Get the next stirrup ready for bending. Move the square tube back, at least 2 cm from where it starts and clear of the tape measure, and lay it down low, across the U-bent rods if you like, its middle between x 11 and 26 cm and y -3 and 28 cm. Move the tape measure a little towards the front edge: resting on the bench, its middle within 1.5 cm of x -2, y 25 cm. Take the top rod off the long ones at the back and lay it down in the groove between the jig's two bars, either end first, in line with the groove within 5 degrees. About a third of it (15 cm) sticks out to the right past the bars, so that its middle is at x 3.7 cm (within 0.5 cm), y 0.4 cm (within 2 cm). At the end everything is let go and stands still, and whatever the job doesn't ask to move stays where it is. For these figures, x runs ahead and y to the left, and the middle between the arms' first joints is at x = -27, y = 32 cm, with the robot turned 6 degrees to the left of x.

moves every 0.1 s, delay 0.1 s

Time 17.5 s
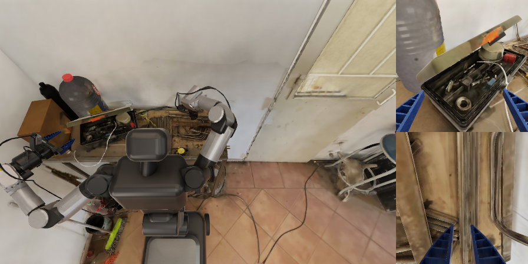C557 R491745445504595531514469594021e523656373 L313704379544524586589500454102e330710281

R501526507
R501522506
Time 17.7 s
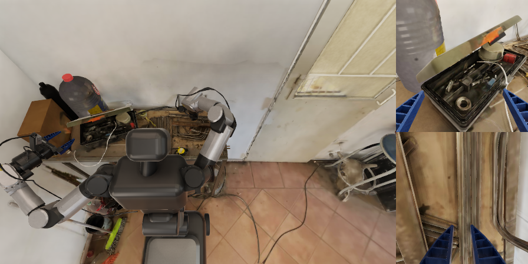C557 R491750447504595531514469594021e522658375 L313704379544524586589500454102e330710281

R501516504
R500510503
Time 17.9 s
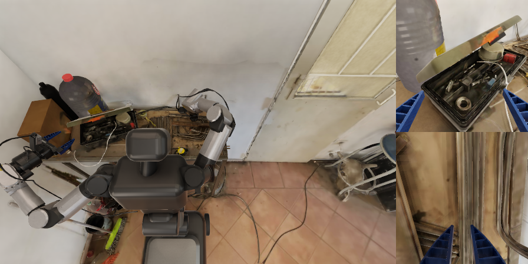C557 R491753448504595531514469594021e521660376 L313704379544524586589500454102e330710281

R500508501
R499506501
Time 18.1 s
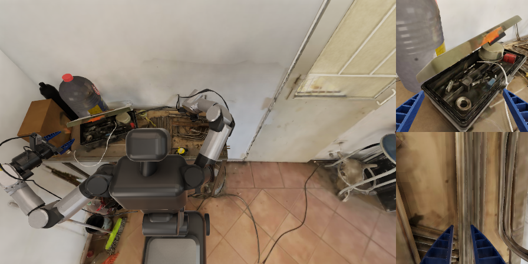C557 R491754448504595531514469594021e521661377 L313704379544524586589500454102e330710281

R499504501
R499502500500499500479
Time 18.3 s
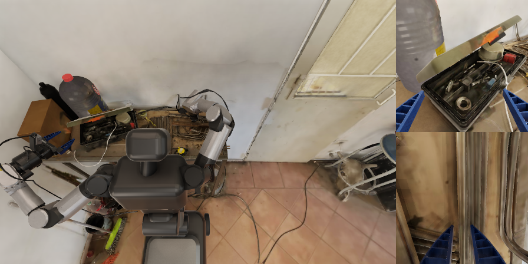C557 R491755448504595530514469594021e521661377 L313704379544524586589500454102e330710281

R500502500500499500479e504504501
R500502499500499500493
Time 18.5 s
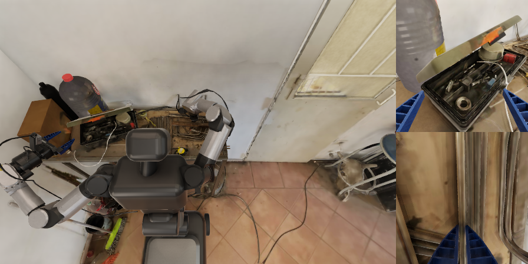C557 R491755449504595531514469594008e521661377 L313704379544524586589500454102e330710281

R499502499499500500493
R500502499499500500493
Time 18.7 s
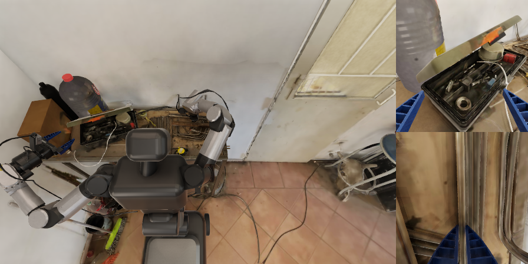C557 R491755449504595531514469594008e522662377 L313704379544524586589500454102e330710281

R500502499
R500502499
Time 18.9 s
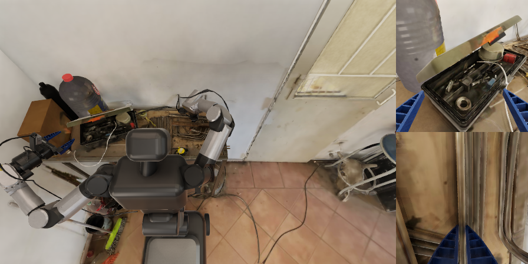C557 R491755449504595531514469594008e521662377 L313704379544524586589500454102e330710281

R500502499
R500502499
R500502499
R500502499
R500502499
R500502499
R500502499
R500502499
R500502499
R500502499
R500502499
R500493498
R500484498
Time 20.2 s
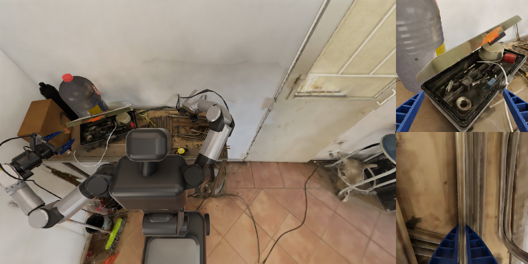C557 R492754448504595530514470594008e522661377 L313704379544524586589500454102e330710281

R500467498
R499456498
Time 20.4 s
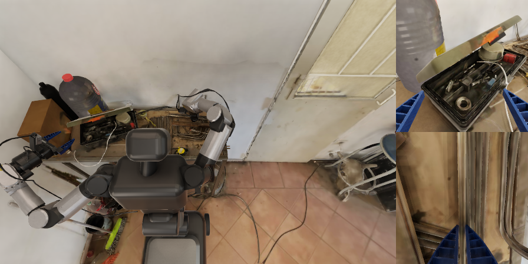C557 R492750447504596529514471595008e522659375 L313704379544524586589500454102e330710281

R509464484501498501493
R519478469499497500493
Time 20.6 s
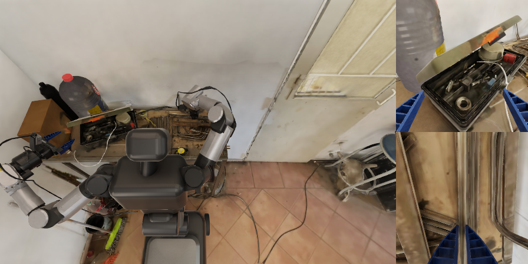C557 R493742444503596529513471595008e526656372 L313704379544524586589500454102e330710281

R527491459497497499493
R528496457497496500493
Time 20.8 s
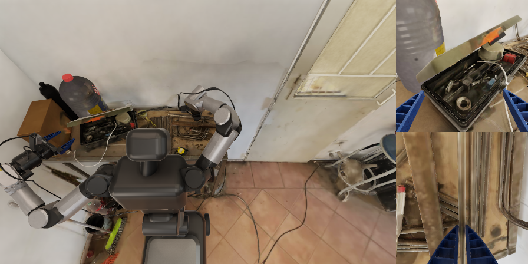C557 R498740435503596526511473596008e532655366 L313704379544524586589500454102e330710281

R529499456497497500493
R529499456497497500493
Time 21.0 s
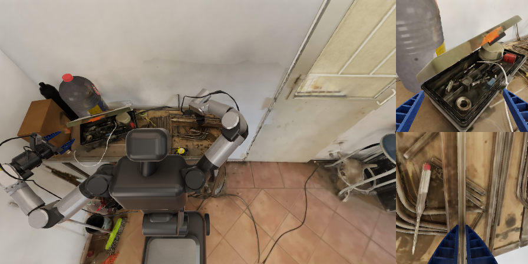C557 R504741426503597524509476597008e540654359 L313704379544524586589500454102e330710281

R528501456497496500493
R529502457498497500493
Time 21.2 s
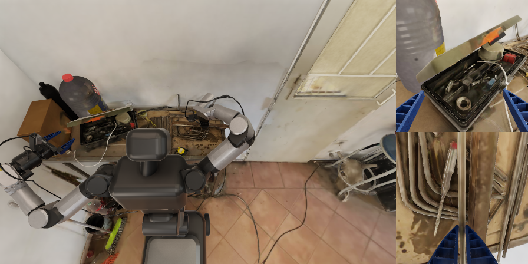C557 R509741418502598521507479597008e545655354 L313704379544524586589500454102e330710281

R528503457498497500493
R528504457497497500493
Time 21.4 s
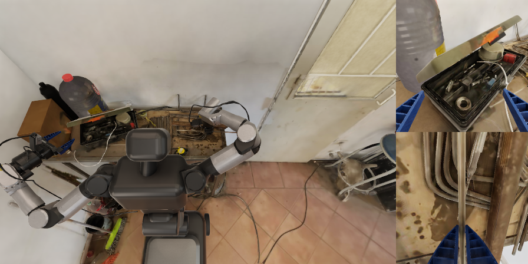C557 R516743407501598518504482598008e553659344 L313704379544524586589500454102e330710281

R527504459497497500493
R526504461498498500493
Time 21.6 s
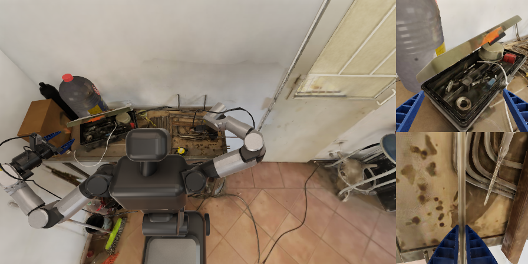C557 R520744399501599516502484599008e557662338 L313704379544524586589500454102e330710281

R520503471499498500493
R514501481
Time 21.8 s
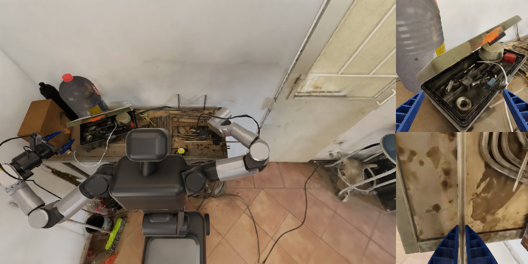C557 R526746390500599513500487599008e562668329 L313704379544524586589500454102e330710281

R508498493
R504497500
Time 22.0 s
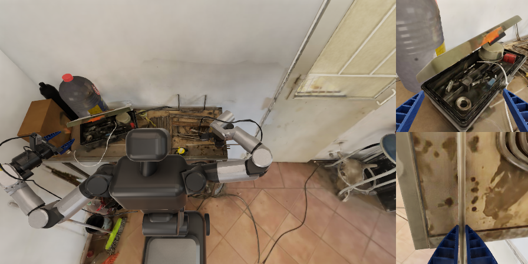C557 R527746387500599512500488599008e563670326 L313704379544524586589500454102e330710281

R503497503
R503497503
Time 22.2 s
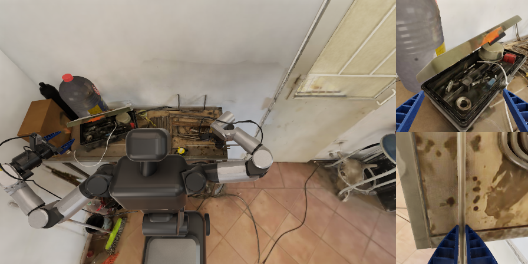C557 R527746387500599513500487599008e563670326 L313704379544524586589500454102e330710281

R503497503
R503497503
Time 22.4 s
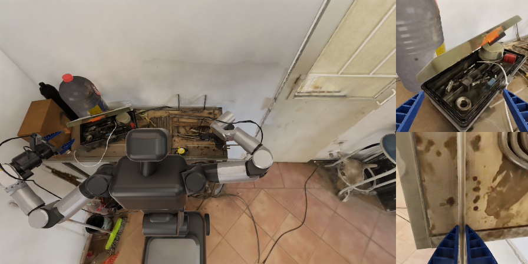C557 R527746388500599513500487599008e563670325 L313704379544524586589500454102e330710281

R502498502
R501499501
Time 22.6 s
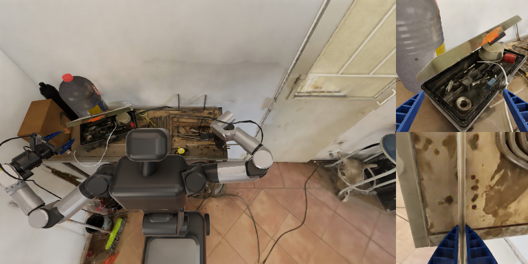C557 R527745388500599514500486599008e563670325 L313704379544524586589500454102e330710281

hold
hold
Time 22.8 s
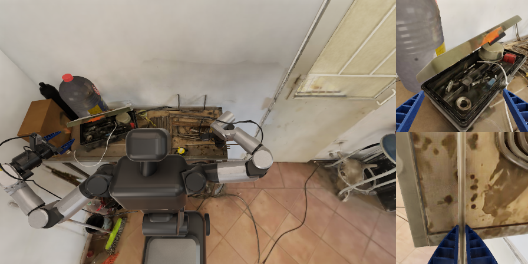C557 R528745388501599514500486599008e563670325 L313704379544524586589500454102e330710281

hold
R501509500
R501518500
R499522497
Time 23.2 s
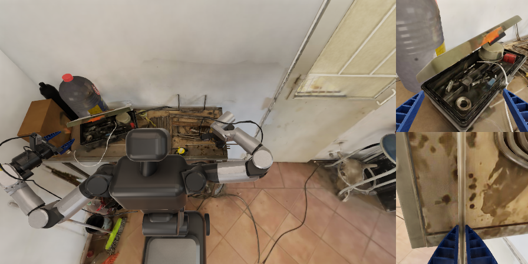C557 R528748389501599515500485599008e563671325 L313704379544524586589500454102e330710281

R499521497
R499515497
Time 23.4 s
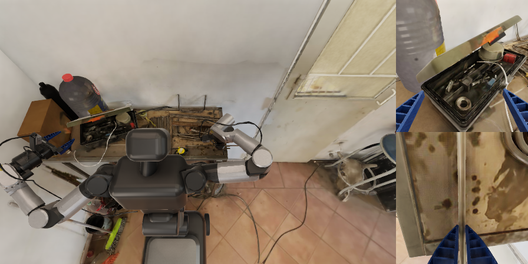C557 R528752389501599515500485599008e563671326 L313704379544524586589500454102e330710281

R499510497
R498507499
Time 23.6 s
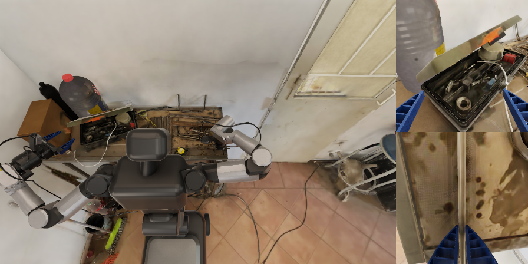C557 R528754388501599514500486599008e563671326 L313704379544524586589500454102e330710281

R498505499
R499503499
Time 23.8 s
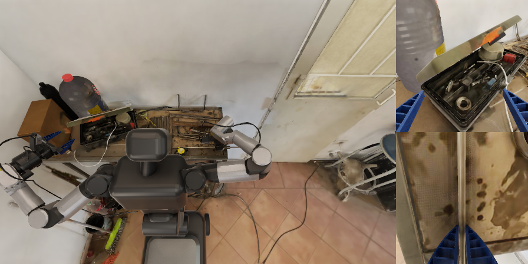C557 R528755388501599514500486599008e563671326 L313704379544524586589500454102e330710281

hold
hold
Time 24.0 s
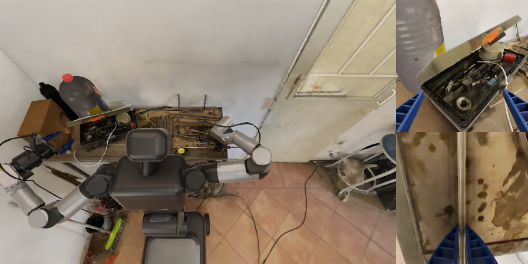C557 R528755388501599514500486599008e563670326 L313704379544524586589500454102e330710281

hold
R499501500500500500514
R499501500500500500512
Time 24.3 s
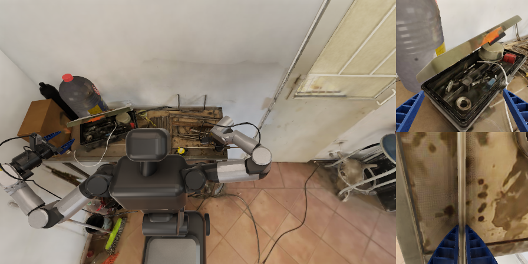C557 R528755388501599514500486599009e563670326 L313704379544524586589500454102e330710281

R499501499499500500509
hold
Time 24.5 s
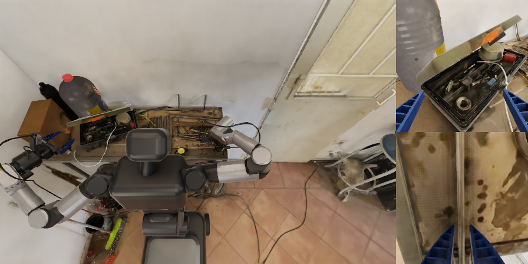C557 R528756388501599514500486599019e563670326 L313704379544524586589500454102e330710281

hold
hold
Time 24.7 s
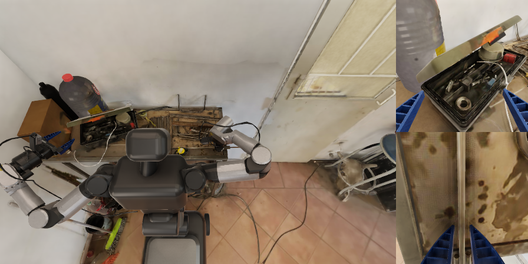C557 R528756388501599514500486599019e563670327 L313704379544524586589500454102e330710281

R501490500
R500480500
R501465501504499503524
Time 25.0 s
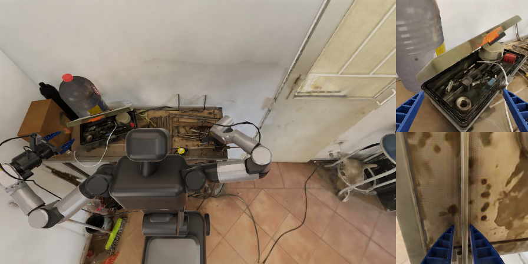C557 R528752387501599512500488599019e563671325 L313704379544524586589500454102e330710281

R502456498507499506524
R502462499507500507529
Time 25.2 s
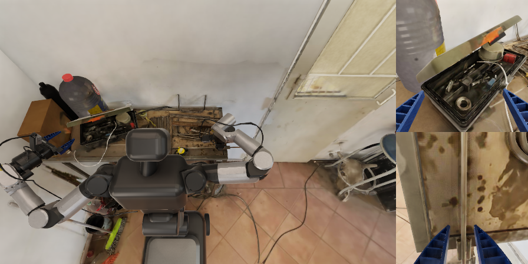C557 R528746386498599514499486599036e564672322 L313704379544524586589500454102e330710281

R501471499506499506518
R501484500504500504509
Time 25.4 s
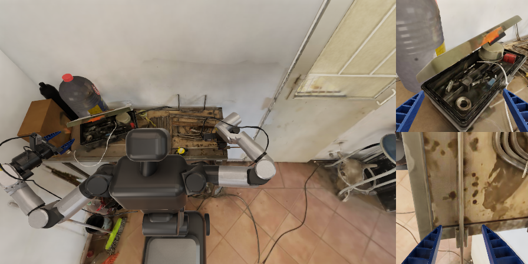C557 R529738385492598519500481598059e565676317 L313704379544524586589500454102e330710281

R500494502e499497494
R500498501e499494498
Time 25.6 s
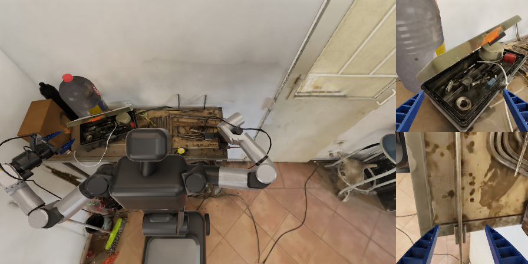C557 R528737385491597521501479598059e565677315 L313704379544524586589500454102e330710281

hold
hold
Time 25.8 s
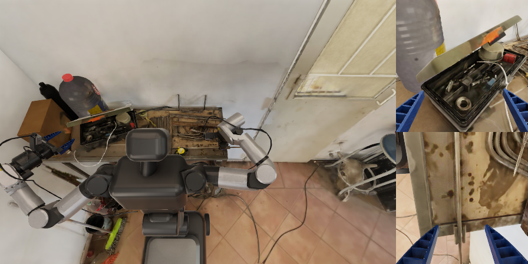C557 R529737385491597521501479598059e565676315 L313704379544524586589500454102e330710281

hold
hold
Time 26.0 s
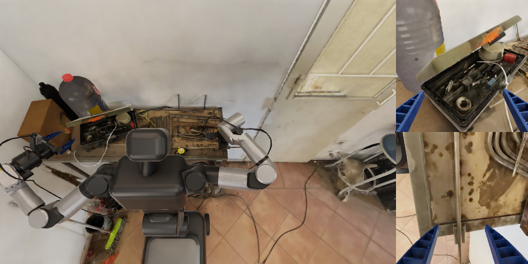C557 R529737385491597521501479598059e565676315 L313704379544524586589500454102e330710281

hold
hold
